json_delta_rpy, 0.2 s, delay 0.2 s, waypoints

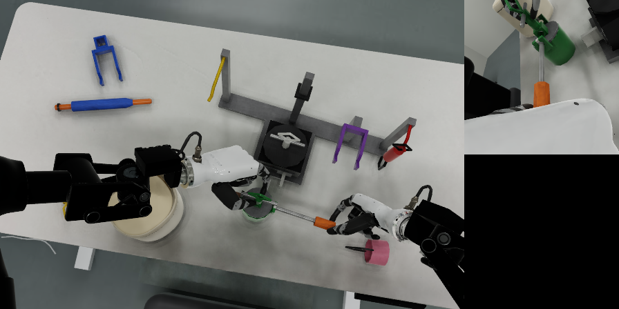R 302 -196 70, -25 85 -45, 75 -12 -66, 18, tips -42 133 182, -43 173 195, -48 131 147, -67 136 137, -87 143 130. L 327 -51 103, -45 -65 -62, 81 -59 3, 14, tips 18 115 195, 17 167 199, 28 130 154, 49 134 149, 71 139 144. Camera 182 -23 967, 25 4 -97, 16 -99 0

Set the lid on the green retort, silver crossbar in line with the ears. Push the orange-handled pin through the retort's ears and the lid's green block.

{"right": {"position": {"x": 0.4, "y": 8.8, "z": 0.0}, "rotation": {"roll": -0.1, "pitch": 0.7, "yaw": 0.2}, "grip": 0.00, "thumb": {"thumb_x": 0.0, "thumb_y": -0.1, "thumb_z": 0.1}}, "left": {"position": {"x": 0.1, "y": 0.0, "z": 0.1}, "rotation": {"roll": 0.1, "pitch": 0.6, "yaw": 0.5}, "grip": 0.00, "thumb": {"thumb_x": 0.0, "thumb_y": -0.1, "thumb_z": 0.0}, "index": {"index_x": 0.0, "index_y": -0.1, "index_z": 0.0}}}
